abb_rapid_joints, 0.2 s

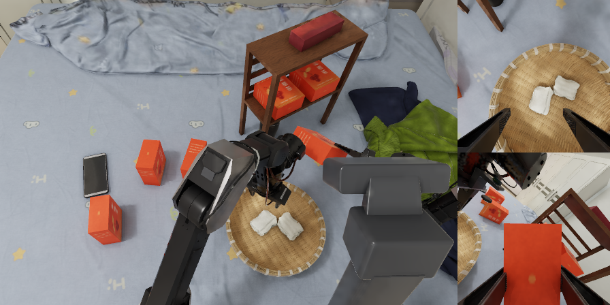R joints 32 99 -29 -70 0 -59, 388 -111 231, 80 52 -30, 54 -42 72, 48. L joints -43 121 -102 54 11 -7, 316 64 131, 0 -7 -100, -55 -84 5, 67. Camera 0 194 876, 53 -4 -85, -4 -100 2
T_ROB_R: MoveAbsJ [31.7,99.0,-28.6,-70.0,0.0,-59.4], vmax, fine, tool0;
T_ROB_R: g_MoveTo 48.5;
T_ROB_L: MoveAbsJ [-43.2,120.7,-102.0,54.1,10.6,-7.1], vmax, fine, tool0;
T_ROB_L: g_MoveTo 66.6;

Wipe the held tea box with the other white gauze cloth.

T_ROB_R: g_MoveTo 4.7;
T_ROB_L: MoveAbsJ [-45.6,122.5,-96.4,49.2,14.7,-2.0], vmax, fine, tool0;
T_ROB_L: g_MoveTo 65.6;
